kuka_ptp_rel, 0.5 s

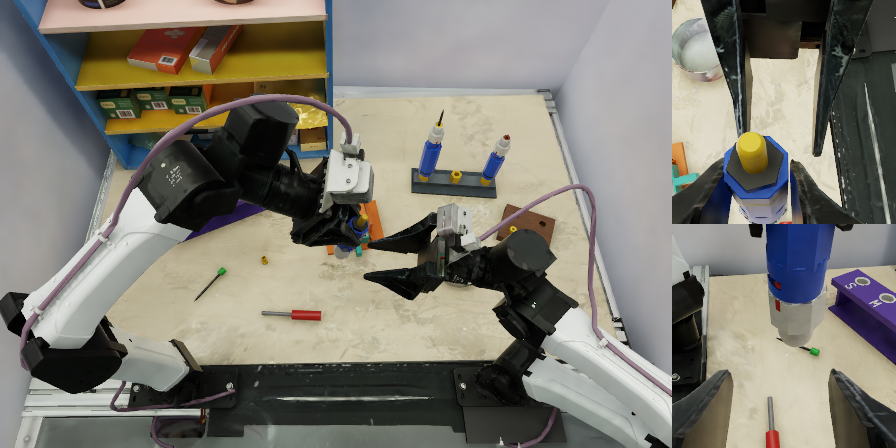R joints 41 40 29 20 -41 4, 132 -39 305, 14 98 13, 99 -14 3, 45. L joints -52 80 104 -61 37 27, 142 -8 381, -6 -88 -47, -100 9 -3, 26. Camera -165 22 949, 49 0 -87, -1 -100 0

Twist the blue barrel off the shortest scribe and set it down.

R: PTP_REL {A1 -0.20, A2 0.02, A3 -0.09, A4 0.22, A5 -0.38, A6 -0.03}
L: PTP_REL {A1 0.02, A2 0.13, A3 0.28, A4 -0.28, A5 0.00, A6 0.28}
L: GRIP(0.0)
